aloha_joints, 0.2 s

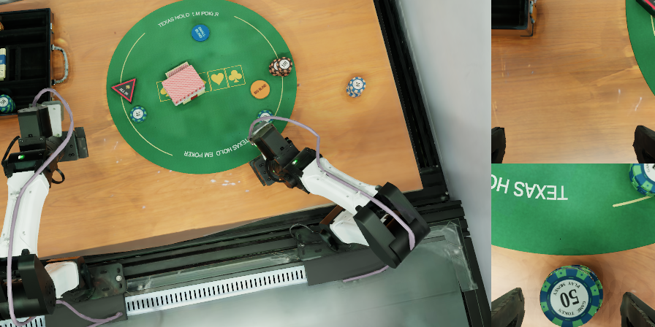R joints 34 69 27 -24 5 8, 212 -180 37, 37 16 -92, 41 -91 1, 60. L joints -4 75 52 -37 0 0, 320 284 128, 48 -3 -88, -6 -100 0, 81. Camera -138 -54 1417, 25 -5 -97, -18 -98 0
[-0.067, 1.315, 0.901, -0.645, -0.006, -0.006, 0.91, 0.587, 1.204, 0.473, -0.417, 0.082, 0.142, 0.67]

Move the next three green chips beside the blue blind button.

[-0.067, 1.315, 0.901, -0.645, -0.006, -0.006, 0.91, 0.585, 1.237, 0.454, -0.356, 0.074, 0.142, 0.67]
